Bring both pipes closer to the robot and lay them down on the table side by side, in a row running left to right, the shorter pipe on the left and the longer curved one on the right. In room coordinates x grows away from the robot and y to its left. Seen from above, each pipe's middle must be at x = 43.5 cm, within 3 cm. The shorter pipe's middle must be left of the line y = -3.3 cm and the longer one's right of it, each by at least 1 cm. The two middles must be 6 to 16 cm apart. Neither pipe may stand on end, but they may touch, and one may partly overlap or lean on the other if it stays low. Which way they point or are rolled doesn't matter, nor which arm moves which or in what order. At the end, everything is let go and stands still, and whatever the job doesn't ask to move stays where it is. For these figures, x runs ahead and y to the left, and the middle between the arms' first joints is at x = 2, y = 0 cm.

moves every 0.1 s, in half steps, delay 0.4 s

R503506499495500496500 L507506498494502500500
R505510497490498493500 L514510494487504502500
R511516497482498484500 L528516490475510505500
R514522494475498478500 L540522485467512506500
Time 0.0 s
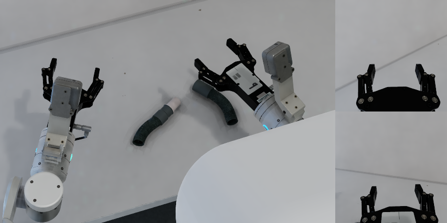C555 R522670401440496580580497560073e605676281 L455670393510495599597524492072e442676247

R516520495474496477500 L545518484465514506500
R516518495473496479500 L546518485465514506500
R516518496474496477500 L542518486467514506500
R514518496474496477500 L544518486467514506500
R516516496475498478500 L541520488465514506500
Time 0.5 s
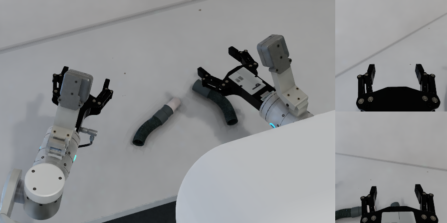C555 R524677400440520577578497562073e608675283 L463677390517520596595523478072e439674249

R516518496474498477500 L543518488465514506500
R514520496473496479500 L543516488467512506500
R512520495473494479500 L543520488465512506500
R514524496474496477500 L543520488465514506500
R511518497477496480500 L538516491469512505500
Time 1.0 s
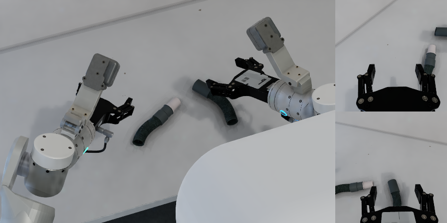C555 R529684398446552566576497565073e611672293 L473684386526551582590518460072e435670258

R505510497485498487500 L526508496480508504500
R512512502488498486500e548438561 L522508496482508503500
R511516499488498486500 L521512494482506503500
R515510507490500486500 L520510496485506502500
R506510500490498491500e520456538 L509508499488504505500
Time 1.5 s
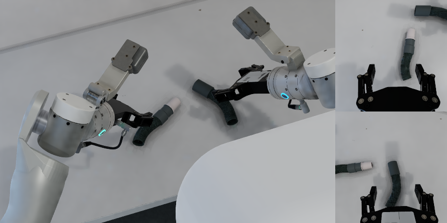C555 R532689397454572551574500568073e612666307 L482690383530573561585509448072e434663272

R510508501493498489500 L503508499490502505500
R506504502496500492500 L497504501494502505500
R504504501495500494500 L500504500492502504500
R504508499494498494500e508470521 L506506495489504503500
R508508500494498492500 L504506499491504503500
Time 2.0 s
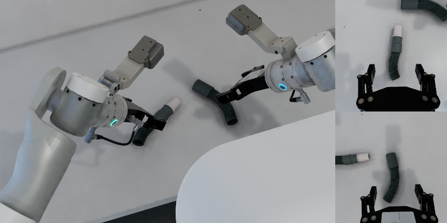C555 R533692396460581542573500569073e619654317 L488692381532581550582503443072e430654280

R506504502 L499504502
hold
hold
hold
hold
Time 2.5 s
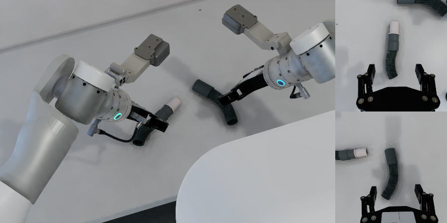C555 R534694396463585538572500569073e620649322 L488694380531584543581500441072e429648285

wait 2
R496512507 L504510508
R488524511500498500500 L510522516500504500500
R478542516497494501500e494474525 L517542526499508502500e507476525
R473554521497492501500e490470532 L519554533501510503500e513472533
R485544521501494498500 L513544525501508503500
R485538516501496498492 L511540520499504502493
R478536516500498500492 L514540521500502500493
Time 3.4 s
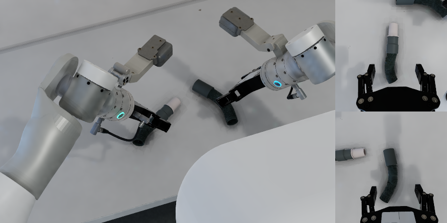C555 R531698397462585537571501571073e619648324 L491698383533584542579499439072e430646287

R482530511499498502482 L512532516500502500482
R487520507499498502486e491486514 L508522509499500502486
R494508505500500500460e498484512 L503510505501500503460
R501500504501500498460 L501504503502500501460
R499498502500500500468 L500502500500500500468
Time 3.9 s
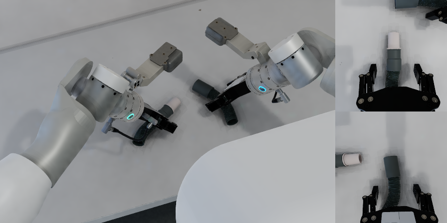C555 R528709402462585536568500573062e616645328 L495708389535584541576500435062e434644292

R500500500500500500486 L498502499500500500484
R501500498500500500487 L498502499500500500484
R499500497500500500487 L498502499500500500484
R498500499500500500487
R500486500 L498486499
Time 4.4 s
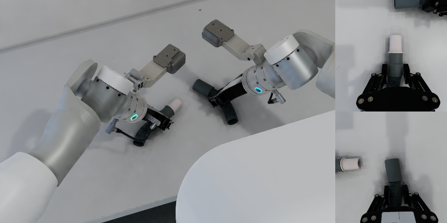C555 R527710403462585536568500573025e615644330 L495709389534585541576500435028e435644293

R500470500 L498472499
R497454495 L499454496
R495446488 L499444489e474472496
R494466492e511482505 L498464493e480476498
R498488499e506484506 L494486500
R503498503
L500496500
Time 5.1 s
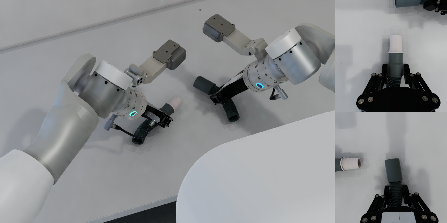C555 R527702401462586535568500573025e616643330 L496703387535585540576499435028e434643293

L500496500
hold
hold
hold
R495496484500498500490 L498496485
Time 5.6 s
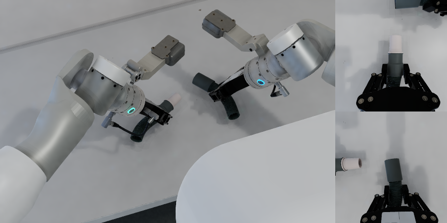C555 R527701400462585535568500573025e617641330 L495701387534585541576500435028e431641292

R491494468500496500490 L496494472500498500490
R485496445500494500490 L493496450500494500490
R485496433500492500490e524490491 L490498436
R483496426499490502490e523484493 L492500431499496497490e462508453
R486504431500490500490 L489508434498494499490e462504453
R482514430500492500490 L487516435499494502490
R483520428500492500490 L491522434
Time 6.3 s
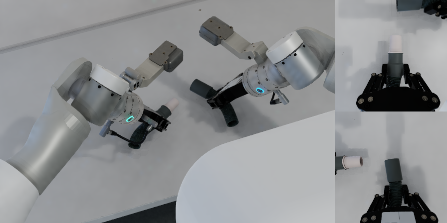C555 R524700391460585534566501575025e619641329 L493700379533584542578501437028e427643287

R485534439500492500490e508500494 L494534446498496499490
R488546450498492499490e505500497 L494544458500494500490e480498469
R496538472498494499490 L498538474e483486486
R498524487 L493526487
R499514496 L496510501
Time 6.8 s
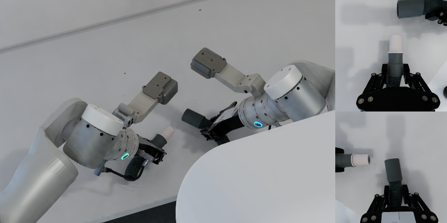C555 R520703375457584532560500580025e623641326 L491703364531585544581501441028e421646276

R501510498 L497508501
R501506498500498500514 L498504499500500500514
R499504497500498500514 L500504500500500500511e494488505
R500502500500500500511 L500502500500500500509e496488505
hold
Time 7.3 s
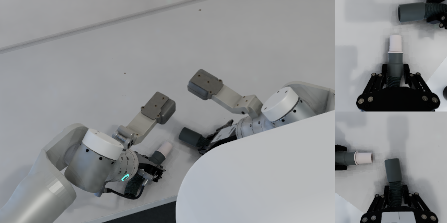C555 R519709371457585531558500581025e623641326 L491709361530584544582501442028e418645273

L496502501
hold
hold
R506486494500500500536 L494486492500500500535
R514470488500500500536 L488470484500500500535
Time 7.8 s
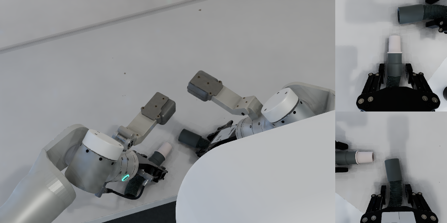C555 R519709371457585531558500582037e624641325 L491709361531584544582501442037e418644274

R529444482500500500524 L481444473500500500524
R537428476500500500507 L475426467500500500506
R534428479e539450489 L474426469e464448474
R528438484e532452491 L477436474e467444479
R517466493 L483464488
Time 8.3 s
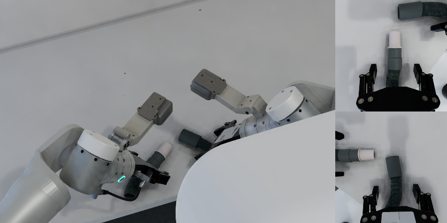C555 R522704368457585530558501581071e627638324 L489704357530585543582500442071e415642271

R507488498 L494488498
hold
hold
hold
hold
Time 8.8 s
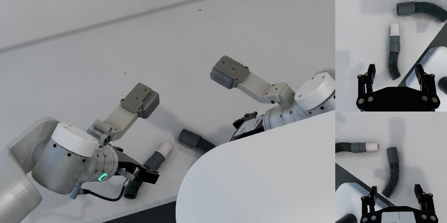C555 R528692365456585530558501581072e633631322 L484692352530585544582500443072e410634267

hold
hold
hold
hold
hold
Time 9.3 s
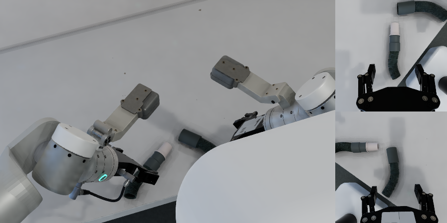C555 R528692365457585530558501581072e633631322 L484692352530585544582500443072e410634267

hold
hold
hold
hold
hold
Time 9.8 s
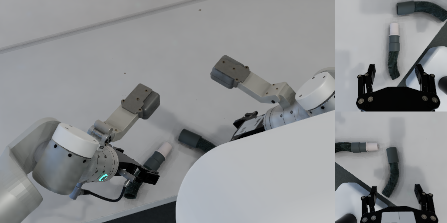C555 R528692365457585530558501581072e633630322 L484692352530585544582500442072e410634267

done
